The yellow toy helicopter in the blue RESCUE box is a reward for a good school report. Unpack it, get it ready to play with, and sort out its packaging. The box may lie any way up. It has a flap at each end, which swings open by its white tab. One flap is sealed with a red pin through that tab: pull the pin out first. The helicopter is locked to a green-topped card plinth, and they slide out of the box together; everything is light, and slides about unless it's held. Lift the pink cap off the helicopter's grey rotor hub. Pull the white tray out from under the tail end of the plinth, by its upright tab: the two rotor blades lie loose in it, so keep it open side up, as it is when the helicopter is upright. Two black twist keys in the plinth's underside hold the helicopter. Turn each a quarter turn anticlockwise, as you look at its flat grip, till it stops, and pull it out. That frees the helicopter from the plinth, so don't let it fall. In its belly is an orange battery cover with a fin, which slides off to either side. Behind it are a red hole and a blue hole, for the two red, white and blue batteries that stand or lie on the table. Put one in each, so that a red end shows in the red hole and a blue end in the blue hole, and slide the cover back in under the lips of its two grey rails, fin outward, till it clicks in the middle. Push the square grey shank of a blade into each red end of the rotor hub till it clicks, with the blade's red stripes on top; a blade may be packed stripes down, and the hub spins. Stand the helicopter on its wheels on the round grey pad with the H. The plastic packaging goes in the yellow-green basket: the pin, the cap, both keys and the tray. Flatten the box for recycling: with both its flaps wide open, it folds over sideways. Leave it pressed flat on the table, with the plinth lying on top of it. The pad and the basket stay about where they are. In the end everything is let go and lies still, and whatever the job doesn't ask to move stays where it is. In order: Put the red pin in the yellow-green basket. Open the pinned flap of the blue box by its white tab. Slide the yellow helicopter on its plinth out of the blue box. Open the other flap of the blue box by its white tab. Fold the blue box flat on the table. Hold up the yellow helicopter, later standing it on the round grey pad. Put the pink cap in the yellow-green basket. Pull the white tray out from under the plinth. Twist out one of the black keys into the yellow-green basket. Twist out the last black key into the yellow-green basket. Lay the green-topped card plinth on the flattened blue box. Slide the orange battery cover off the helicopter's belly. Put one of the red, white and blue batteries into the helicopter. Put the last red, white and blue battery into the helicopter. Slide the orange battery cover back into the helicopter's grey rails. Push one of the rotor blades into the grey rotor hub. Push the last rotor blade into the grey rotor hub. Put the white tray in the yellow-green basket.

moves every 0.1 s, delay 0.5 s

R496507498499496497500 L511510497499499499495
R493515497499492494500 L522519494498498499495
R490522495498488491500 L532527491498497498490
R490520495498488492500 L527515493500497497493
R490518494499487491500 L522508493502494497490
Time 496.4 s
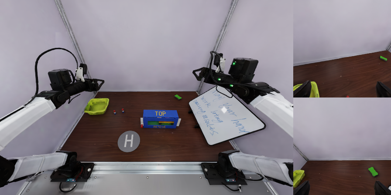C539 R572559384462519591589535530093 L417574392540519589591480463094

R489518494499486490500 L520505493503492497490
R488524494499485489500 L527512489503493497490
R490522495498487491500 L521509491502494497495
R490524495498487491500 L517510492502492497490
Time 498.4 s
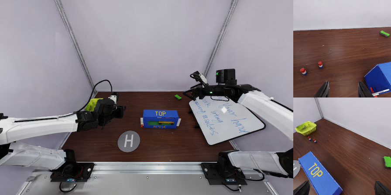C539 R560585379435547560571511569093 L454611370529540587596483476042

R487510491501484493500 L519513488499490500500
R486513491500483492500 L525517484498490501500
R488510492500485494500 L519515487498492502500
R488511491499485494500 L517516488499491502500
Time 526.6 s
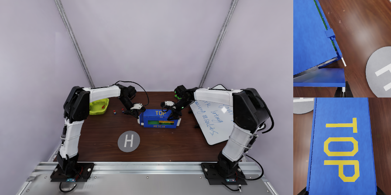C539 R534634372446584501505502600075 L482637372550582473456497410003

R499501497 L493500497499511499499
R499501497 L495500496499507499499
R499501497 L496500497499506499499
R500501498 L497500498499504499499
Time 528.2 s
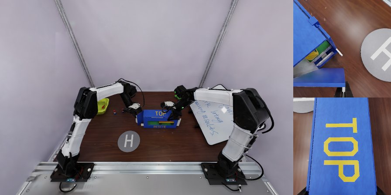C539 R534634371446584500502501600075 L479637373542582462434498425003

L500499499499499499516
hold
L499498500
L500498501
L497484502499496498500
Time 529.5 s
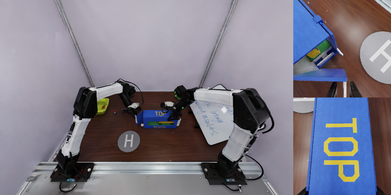C539 R533634371445584500501501600075 L478636373546579459437496422019

R504500505500504498500 L522480492494476477500
R504500505500504498500 L522485493494477477500
R504500505500504498500 L522490492493478477500
R505500505500504498500 L522497496492480478500
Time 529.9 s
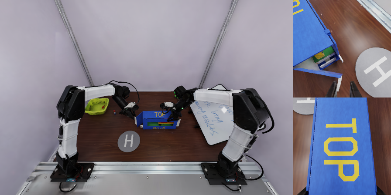C539 R532634369444583498499502600075 L477632368563569466453499412020

R505500505500504498500 L520505500491480480500
R504500505500504498500 L516507510491484484500
R504500505500503498500 L514505518493487487500
R504500504 L511502528495492492500
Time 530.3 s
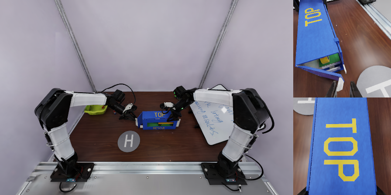C539 R532634369444583497498502600075 L478632365581555481476502403020

R504500503 L508496535499495494500
R503500502 L504488540502497495500
R502500502502498499500 L501482543505498495500
R502500501503498499500 L497484538505499496500
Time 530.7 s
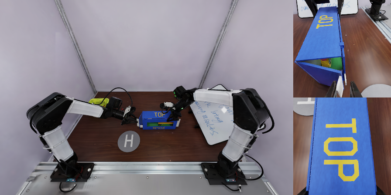C539 R532634369444583498500503600075 L481636365592539494494498400020

R499500498503495499500 L494486536505499497500
R496500496503494500500 L493487536506498498500
R496500495502494500500 L492487539508497498500
R496500494502494501500 L494487535509496499500
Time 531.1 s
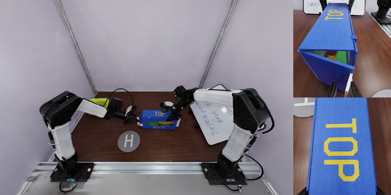C539 R533634370444583499505504600075 L482640371593536495498491400020

R496500493501494501500 L498487529510496499500
R495500493501494502500 L505487517511496499508
R495500493500494502500 L510488509511496499508
R495500493500495502500 L512488504511496499506
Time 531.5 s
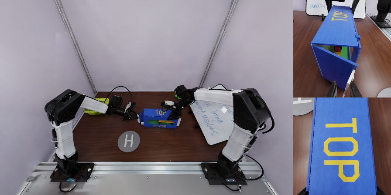C539 R534634372446584502508503600075 L480639376594534492496487401020

R496500494500496502500 L511488505511496499500
R496500494500496502500 L512488502510496500507
R496500495499497501500 L513486503510496500507
R496500496 L512486503509495500505
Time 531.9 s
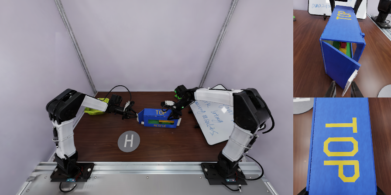C539 R534634373446584503507502600075 L478639379594534491496485401025

R496500497 L512485504509495499500
R496500498 L511485505509495499500
R497500499498501502500 L511484505510495499500
R497500499498502502500 L511484505510495499500
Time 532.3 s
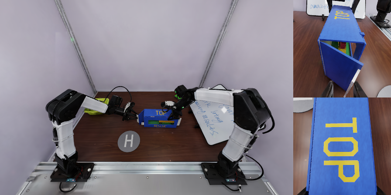C539 R534634372446584502504500600075 L479640377594533491495487401032

R497500499498502501500 L510483507509495499500
R498501499497503501500 L508483509509495498500
R498501499497503501500 L507482511509495498500
R498501499497503501500 L506482511509495498500
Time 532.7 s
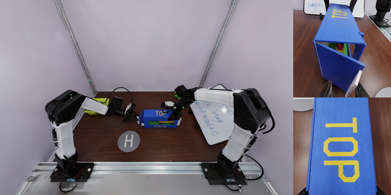C539 R534634371446584501501499600075 L481640374594534491495487401034

R499501499497503501500 L506482512509496498500
R499501499497503501500 L507482512509496498500
R499501499498502501500 L507482511509496498500
L506483510508497497500
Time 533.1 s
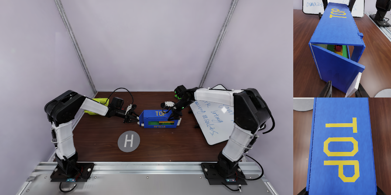C539 R534634371446584501500499600075 L482641372593535492496487401034

L504485509507498497500
L502489508505499497500
L500494507503499498500
L500497505
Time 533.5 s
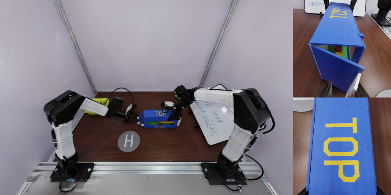C539 R534634371446584501502500600075 L482640373593536494498488401034

L500498504
L500498503
L500498503
L500498503
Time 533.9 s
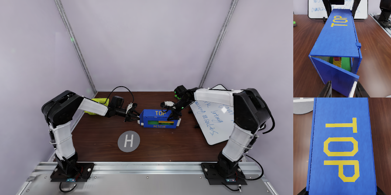C539 R534634371446584501505502600075 L484637374594534497499494400034

L501498502
L501498502
L501498502
L501498502
L501499502
L500499503
L500499503
L500499503
L502500502501491500500
L504501501501483500500
